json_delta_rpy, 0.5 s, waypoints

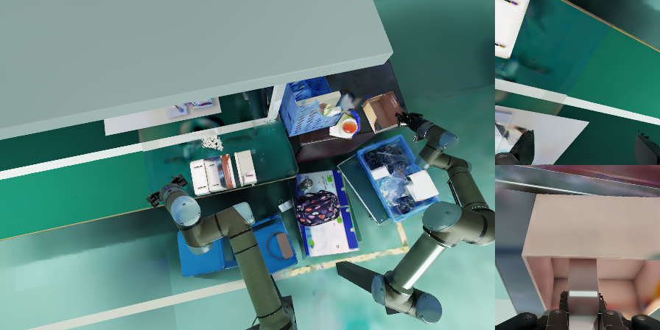R 896 -518 102, 75 12 -65, -17 99 0, 22. L 652 679 415, 44 45 -78, -51 84 19, 88. Camera 461 381 1378, 22 -3 -97, -16 -99 0

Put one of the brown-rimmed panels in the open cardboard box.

{"right": {"position": {"x": 0.2, "y": -0.1, "z": -7.0}, "rotation": {"roll": 0.1, "pitch": 0.0, "yaw": -0.1}, "grip": 0.01}, "left": {"position": {"x": -0.1, "y": 0.0, "z": 0.1}, "rotation": {"roll": 0.0, "pitch": -0.1, "yaw": 0.1}}}
